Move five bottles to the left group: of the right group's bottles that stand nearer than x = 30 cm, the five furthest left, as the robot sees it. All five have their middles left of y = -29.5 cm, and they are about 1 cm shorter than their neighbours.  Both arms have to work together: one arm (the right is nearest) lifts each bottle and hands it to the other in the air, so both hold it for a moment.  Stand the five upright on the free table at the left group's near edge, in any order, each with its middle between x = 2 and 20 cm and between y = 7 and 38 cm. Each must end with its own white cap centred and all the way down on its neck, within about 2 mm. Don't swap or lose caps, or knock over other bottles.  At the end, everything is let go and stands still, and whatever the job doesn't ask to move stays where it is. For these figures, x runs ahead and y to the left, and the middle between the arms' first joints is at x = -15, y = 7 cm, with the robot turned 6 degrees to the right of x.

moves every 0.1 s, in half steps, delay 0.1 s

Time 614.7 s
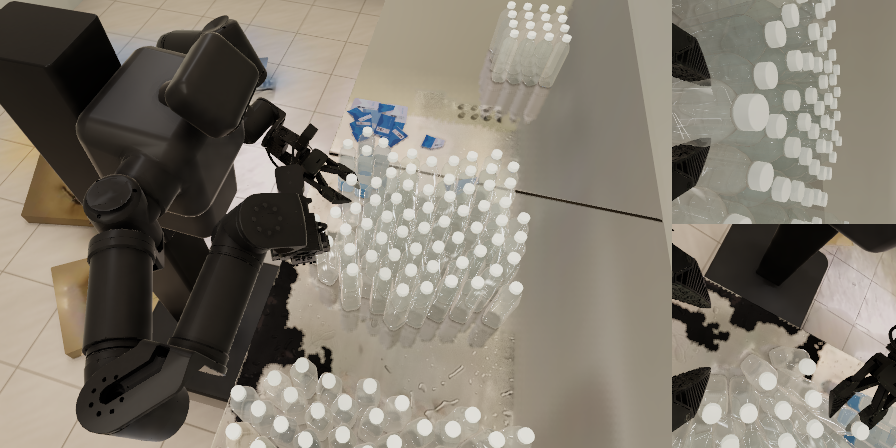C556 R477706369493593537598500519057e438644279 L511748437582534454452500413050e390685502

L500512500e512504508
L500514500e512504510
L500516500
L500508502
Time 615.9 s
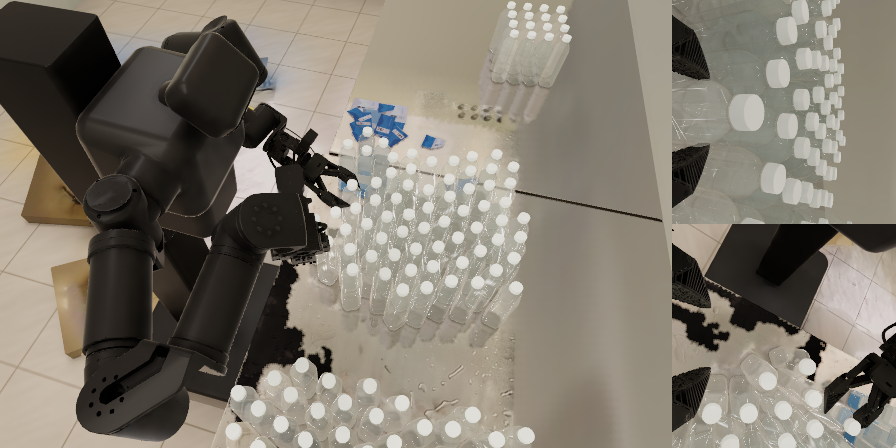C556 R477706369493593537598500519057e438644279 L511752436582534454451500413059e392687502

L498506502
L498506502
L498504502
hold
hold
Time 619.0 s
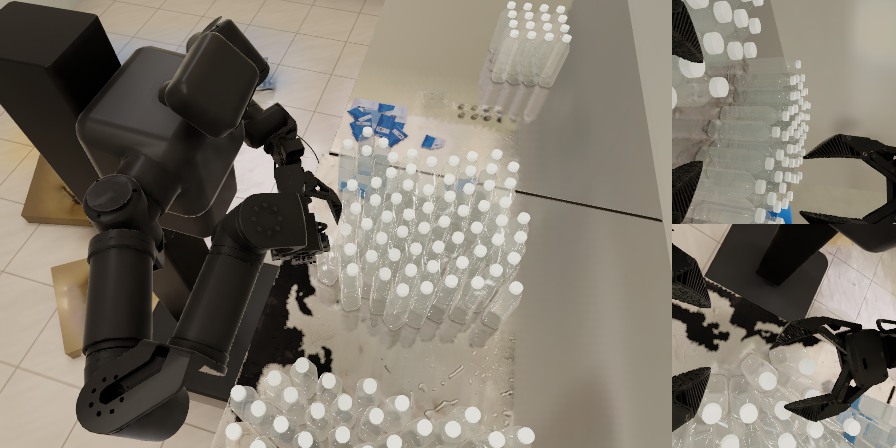C556 R477706369493593537598500519057e438644279 L488726387539520410408499460086e408694509

L475494434508534498500
L472484432508534500500
L475480436508530498500
L488478458504518497500
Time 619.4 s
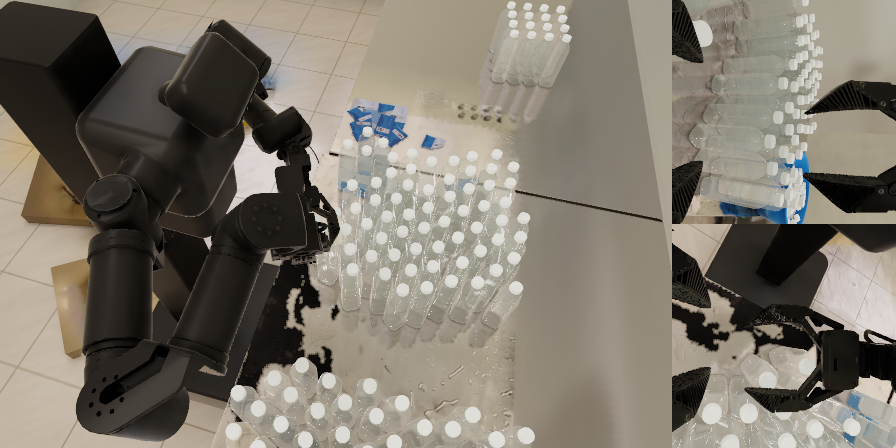C556 R477706369493593537598500519057e438644279 L482727374516528405401499483086e421704505

L485466456504516499500
L475458444508520500500
L481448445505512495500
L488456458501504496500
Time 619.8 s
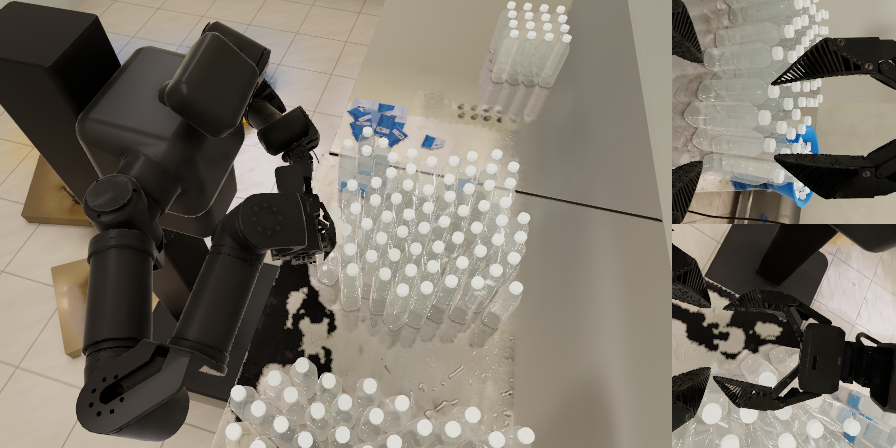C556 R477706369493593537598500519057e438644279 L478723365504534406400499495086e432712498

L489474478
L496486491
L500494498
L500496498
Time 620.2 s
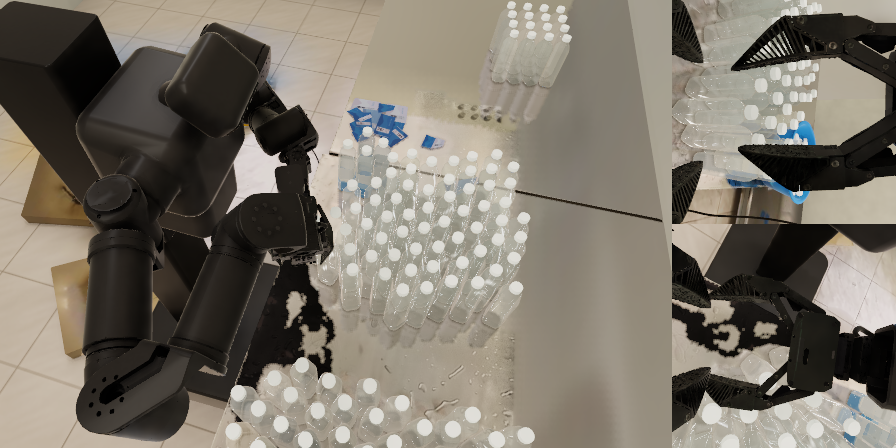C556 R477706369493593537598500519057e438644279 L477719361504535406400500496086e436715493

L500494498
L500494498
hold
hold
hold
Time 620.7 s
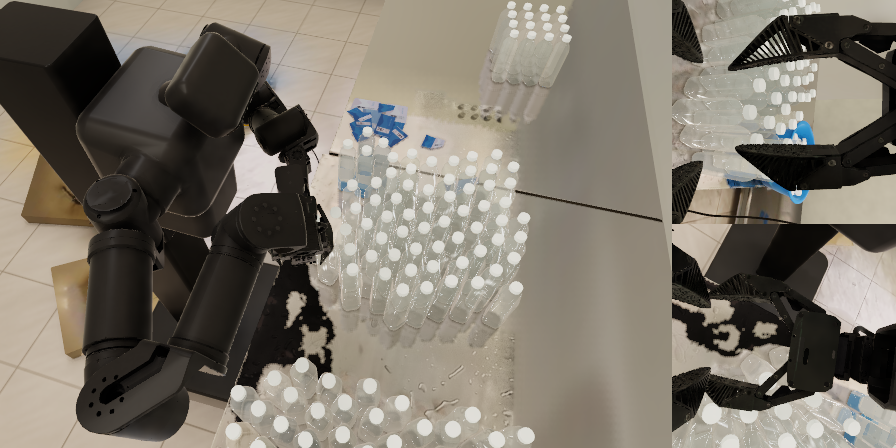C556 R477706369493593537598500519057e437644279 L477718361504534406400500496086e437715493

hold
R505504493500504500500e493502497
R519512472504514501500e465506488
R533526439506526501500e429512479
R540544401506538501500e395514476
R530558370505544503500e374510480
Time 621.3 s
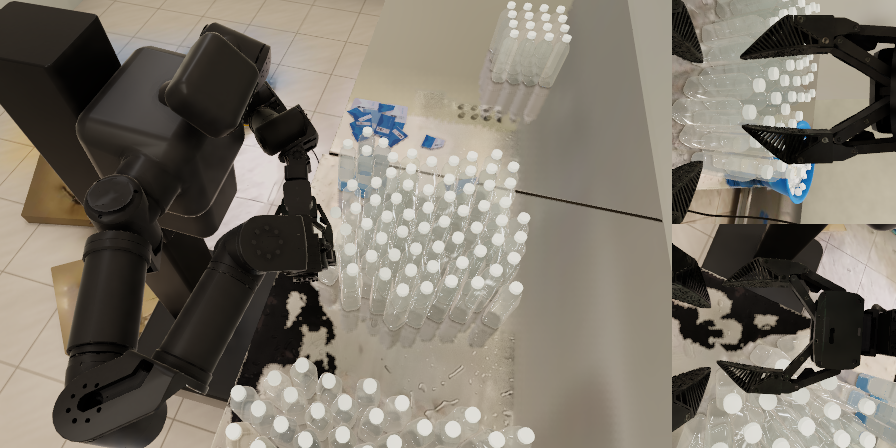C556 R482710361499591540600498508057e428645277 L477718361504534406400500496086e437715493

R511568347501546504500e364502490
R487572338497544505500e366494502
R464566348495540505500e378488512
R457554374493532505500e405484516
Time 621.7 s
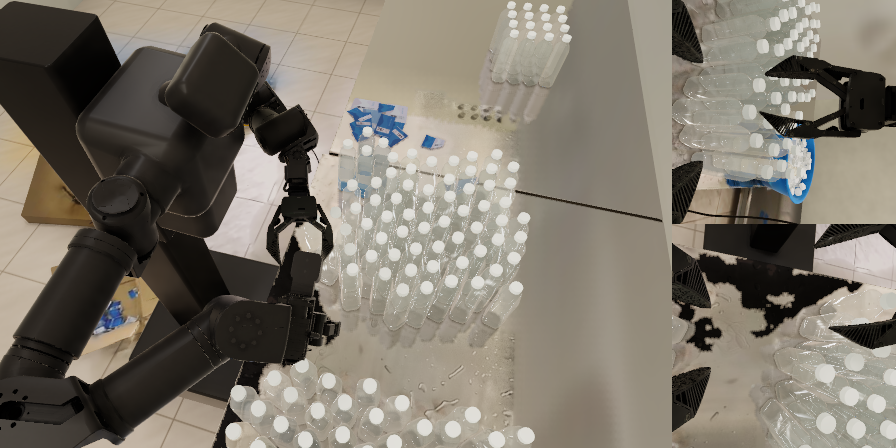C556 R484722332510591539598498479057e403646275 L477718361504534406400500496086e437715493

R466534419495520505500e442488513
R481514467498508502500e477494507
R495504493
hold
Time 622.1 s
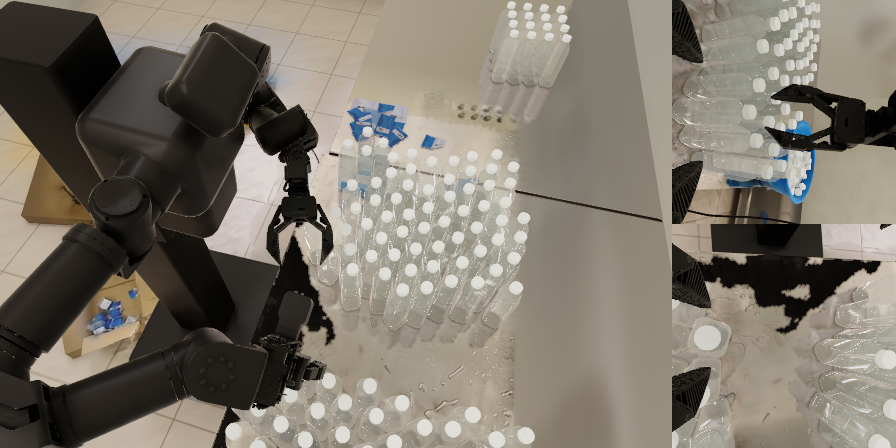C556 R479728319512593535595500468057e392644277 L477718361504534406400500496086e437715493

hold
hold
R502502500500500500483
R502506500500500500483
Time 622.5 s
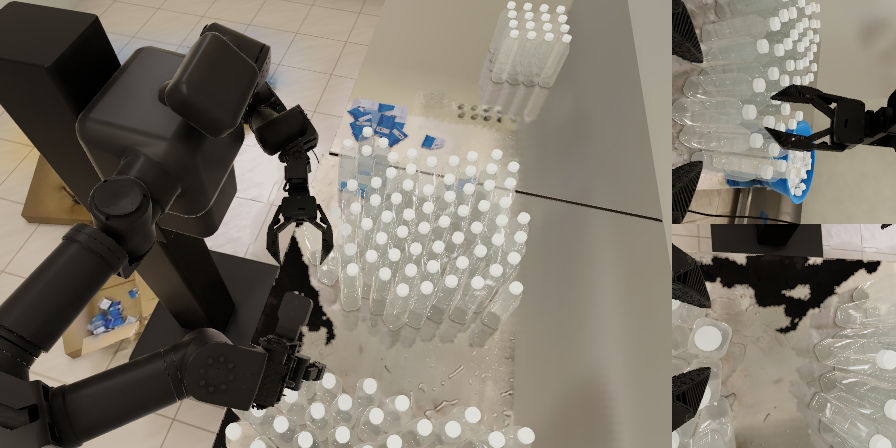C556 R478728319512593535595500468055e392644277 L477718361504534406400500496086e437715493

R502518500500500500487
R500528500500500502495
R496532501
R498532502
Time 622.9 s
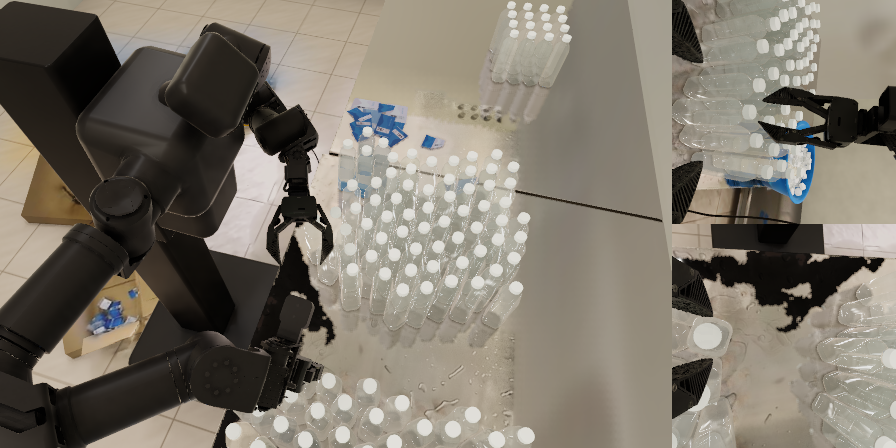C556 R479732318512593535595500468041e393644277 L477718361504534406400500496086e437715493

R498532502
R496532501
R496532501
R496532501
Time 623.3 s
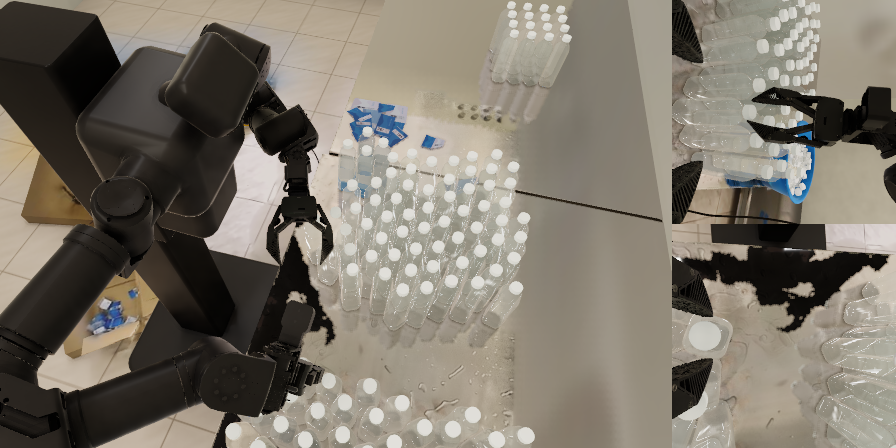C556 R479738318512593535595500468041e395645276 L477718361504534406400500496086e437715493

R498522500
R498510500
R500504500
R498502500500500500460
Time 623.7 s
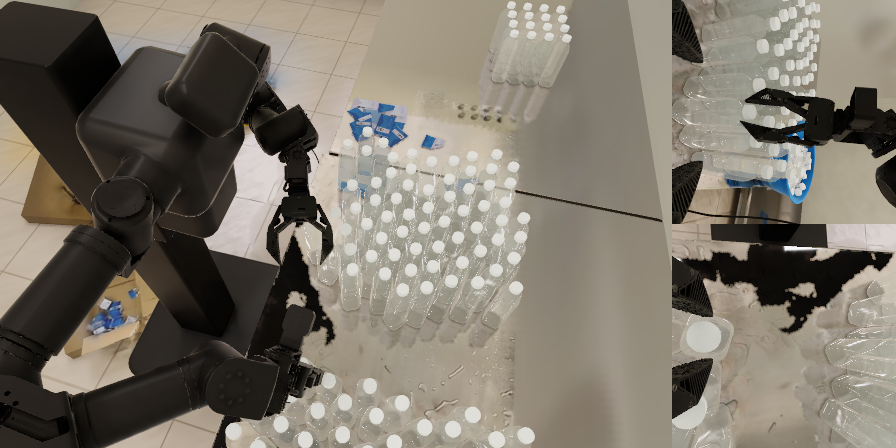C556 R479741318512593535595500468041e396646276 L477718361504534406400500496086e437715493

R498500500500500500460
R498498500500500500469
R498498500500500500472
R500494500500500500472
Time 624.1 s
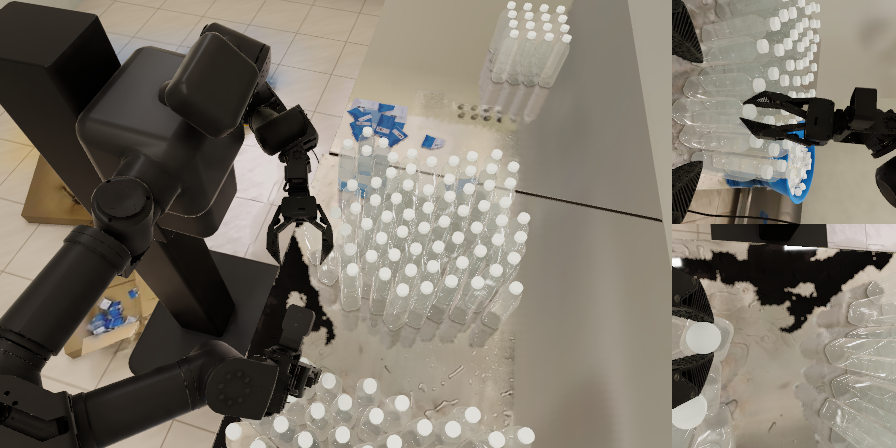C556 R479741318512593535595500468029e396646276 L477718361504534406400500496086e437715493

R500490500500500500472
R501480506
R504470511
R504458530502496498490
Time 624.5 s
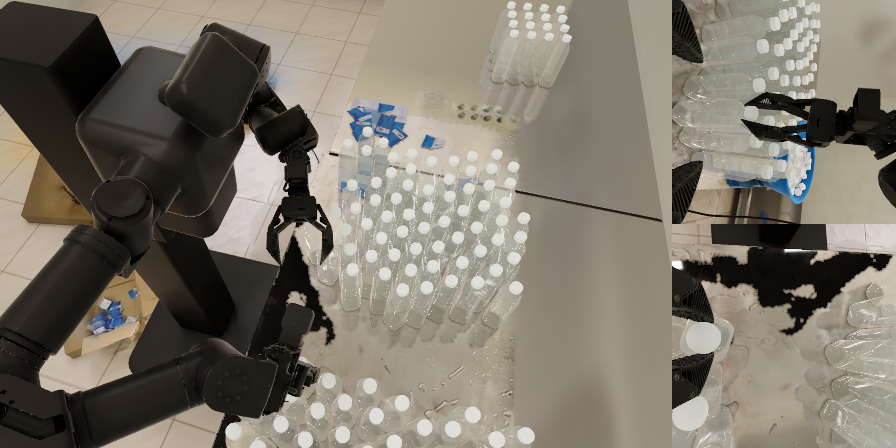C556 R478739319511593535595501468029e395646276 L477718361504534406400500496086e437715493

R503450546500492498490
R502446565500486498490
R505444577502484498490
R504446581502482498490
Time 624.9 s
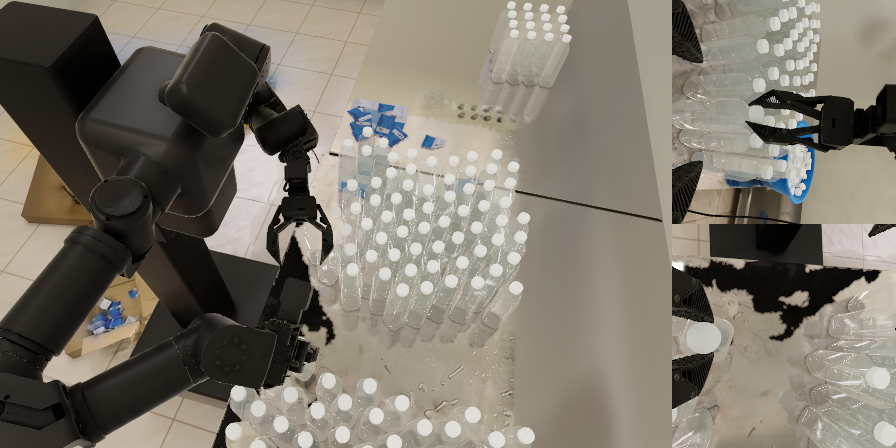C556 R477730329509593536596501473029e398645276 L477718361504534406400500496086e437715493

R503446579499478496490
R503446579499478496490
R504444581499478496490
R506444580499478496490
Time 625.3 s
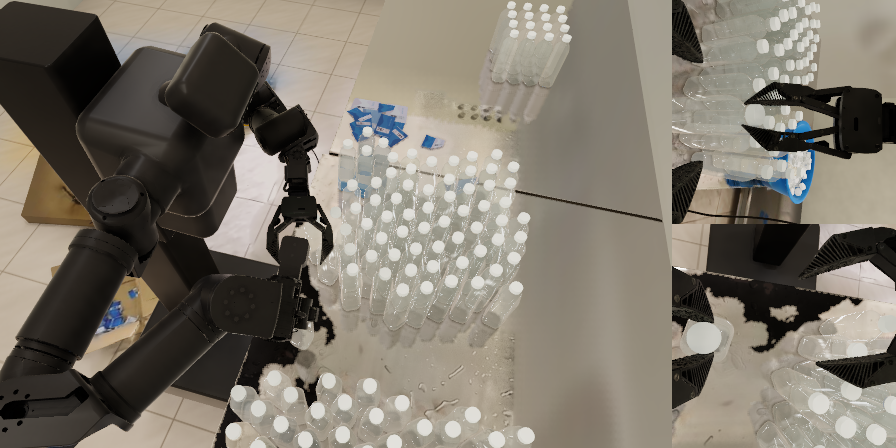C556 R477721344504593537599502485029e409646275 L477718361504534406400500496086e437715493

R506444580501478496490
R505448577501482496490
R506452570499484496490
R507460556499488496490
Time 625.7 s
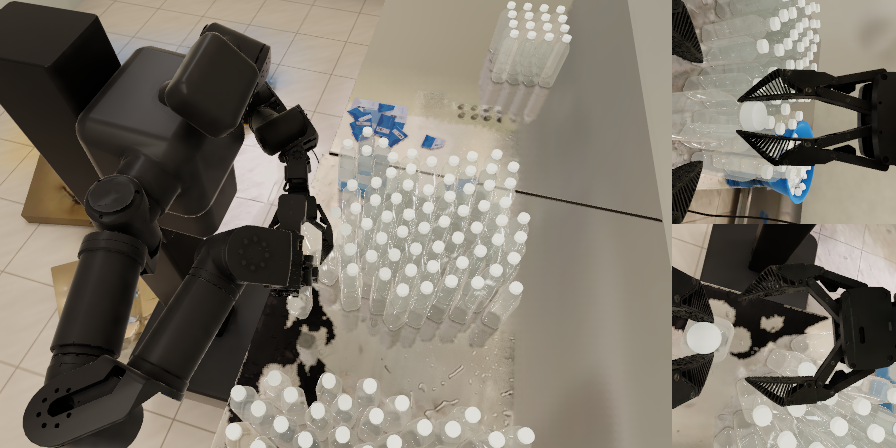C556 R476711360499593538600502497029e425645276 L477718361504534406400500496086e437715493

R507466546499492496490
R507480523
R506490511
R506496501
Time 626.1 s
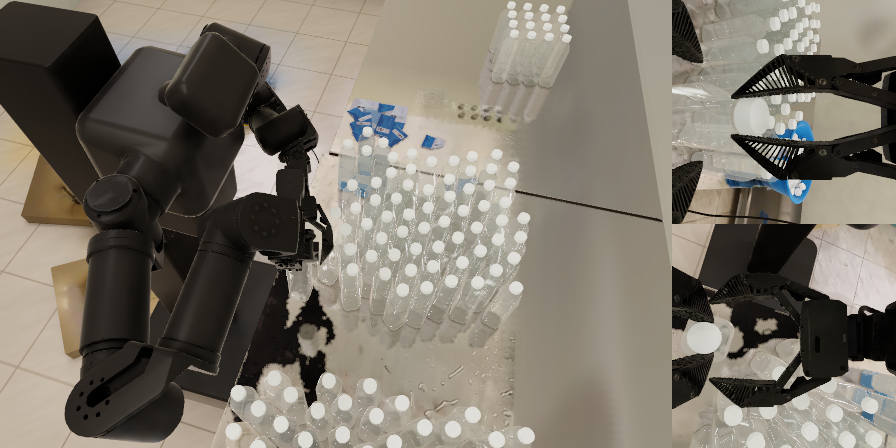C556 R476707367498593537600501502029e436643279 L477718361504534406400500496086e437715493

R506496501
R504496501
R502496502
R502496502
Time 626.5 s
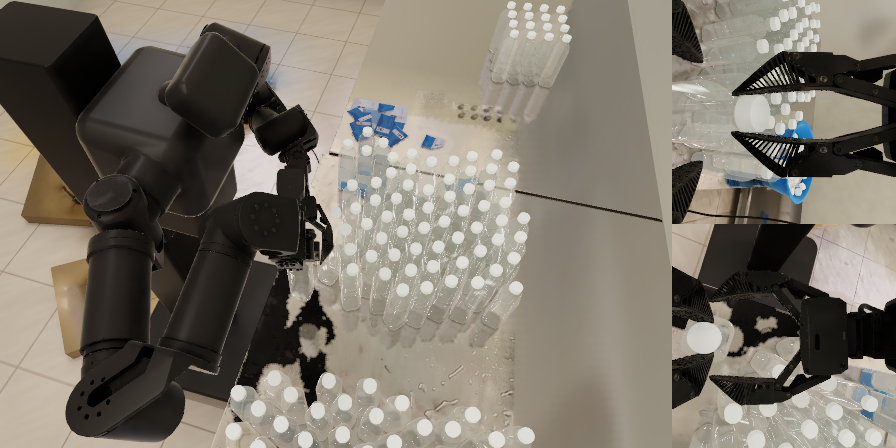C556 R476706367499593537600501502029e436643279 L477718361504534406400500496086e437715493

hold
hold
hold
hold
L500500500500500500460
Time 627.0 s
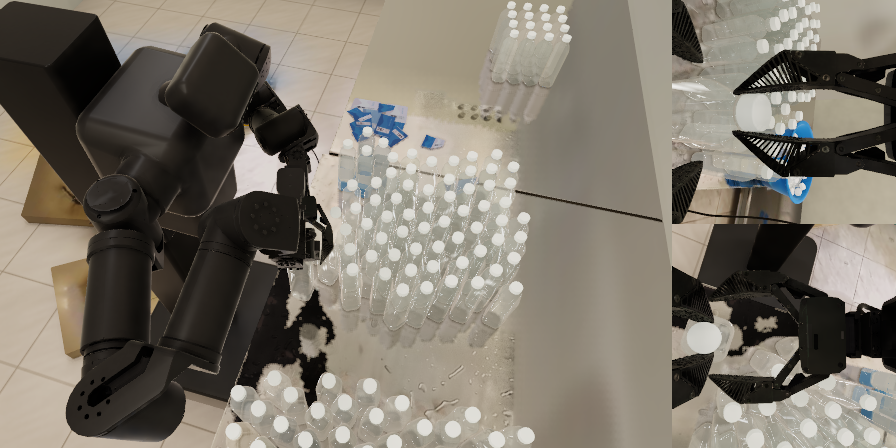C556 R477706367499593537600500502029e436643279 L477718361504534406400500496086e437715493

L500500500500500500460
L500500500500500500460
L500500500500500500460
L500500500500500500460
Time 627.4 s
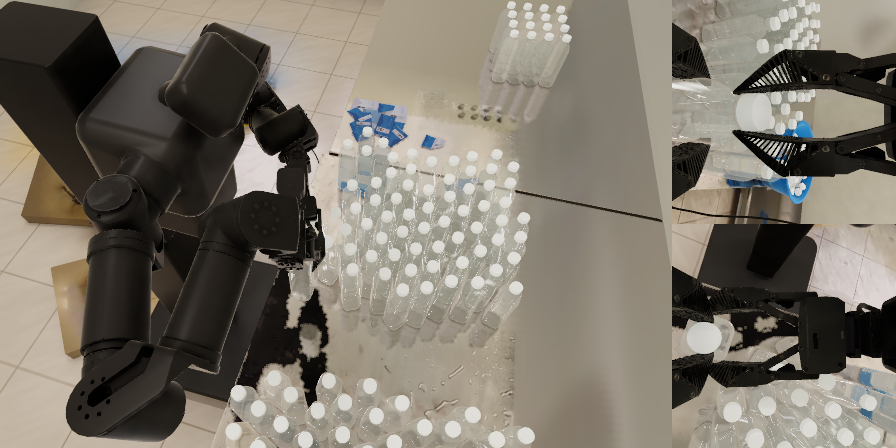C556 R477706367499593537600500502029e436643279 L477718361504534406400500496049e437715493

L500498500500500500460
Re491490498 L500496500500500500460
Re491488498 L500496500500500500460
L500496500
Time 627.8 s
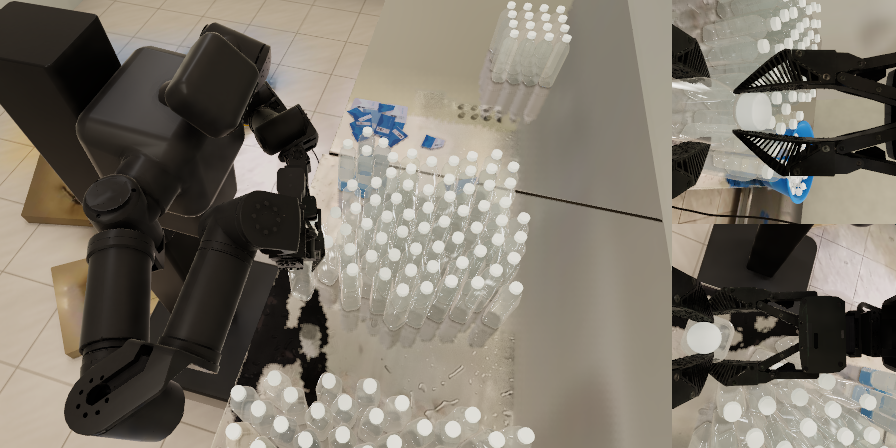C556 R477706367499593537600500502029e436642279 L477718361504534406400500496048e437715493

hold
R500502498502500500530
R500500498500500500530
R498502498500500500526 L500496500
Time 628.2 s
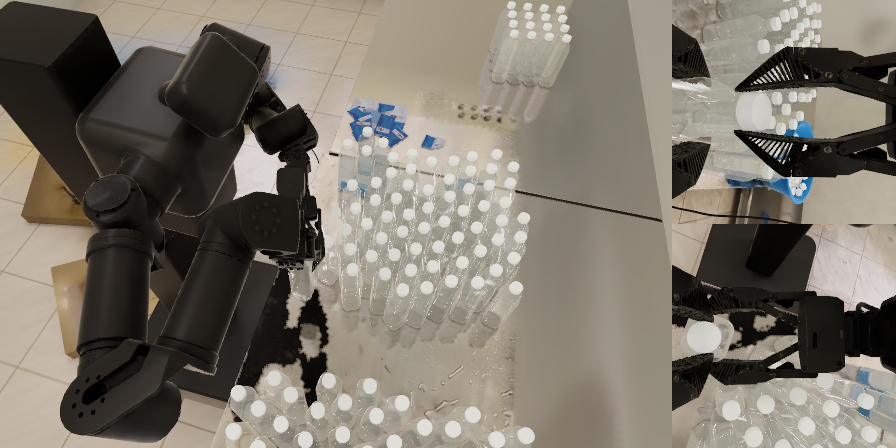C556 R477706367499593538600500502038e436642279 L477718361504535406400500496048e437715493

R498502500500500500512 L500496500
L500496500
L500496498
hold
